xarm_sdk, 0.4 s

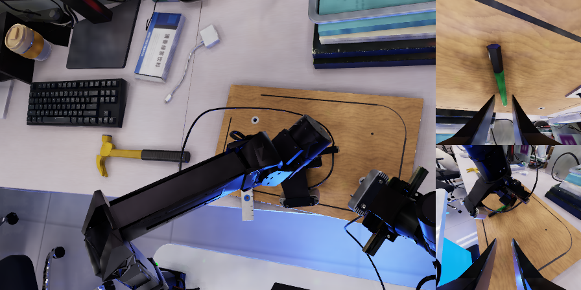R 241 -96 72, 42 78 -46, 88 -47 1, 27. L 321 33 38, 34 6 -94, -19 98 -1, 29. Camera 156 -177 830, 18 44 -88, 14 -90 -42
right.set_servo_cartesian([241.4, -96.1, 72.4, 178.8, -62.3, 62.8])
right.set_gripper_position(257)
left.set_servo_cartesian([321.2, 33.4, 38.0, -179.7, 20.0, -169.0])
left.set_gripper_position(280)

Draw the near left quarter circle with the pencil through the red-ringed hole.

right.set_servo_cartesian([240.4, -96.1, 71.8, 179.2, -62.2, 62.7])
right.set_gripper_position(271)
left.set_servo_cartesian([321.0, 34.7, 35.3, -179.9, 20.0, -168.5])
left.set_gripper_position(270)
